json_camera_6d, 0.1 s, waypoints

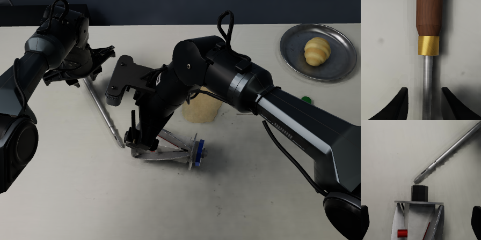R -76 -2 588, -47 36 81, 21 -85 49, 99. L -233 -100 748, -15 30 94, 85 -44 28, 32. Camera 640, 0 -49 -87
{"right": {"position": [-0.076, -0.002, 0.588], "rotation": [-0.857, -0.399, -0.327, 0.205, -0.845, 0.493], "gripper": 0.099}, "left": {"position": [-0.233, -0.100, 0.748], "rotation": [-0.502, -0.843, 0.192, 0.852, -0.443, 0.280], "gripper": 0.032}}

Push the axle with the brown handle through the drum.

{"right": {"position": [-0.076, -0.003, 0.588], "rotation": [-0.859, -0.398, -0.323, 0.210, -0.848, 0.486], "gripper": 0.100}, "left": {"position": [-0.235, -0.096, 0.775], "rotation": [-0.498, -0.849, 0.174, 0.852, -0.443, 0.278], "gripper": 0.033}}
